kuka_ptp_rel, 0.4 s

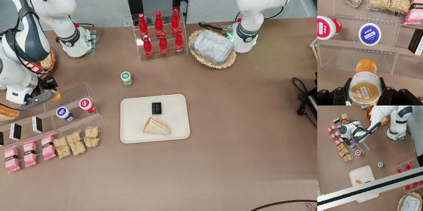R joints 0 -7 4 -130 -4 109 -21, 427 10 256, -24 -10 -96, 46 -89 -2, 55. Camera 859 542 1054, -38 -3 -92, 4 100 -5

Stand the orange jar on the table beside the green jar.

PTP_REL {A1 2.51, A2 -4.50, A3 2.39, A4 -3.54, A5 2.20, A6 -0.96, A7 3.48}
GRIP(14.8)
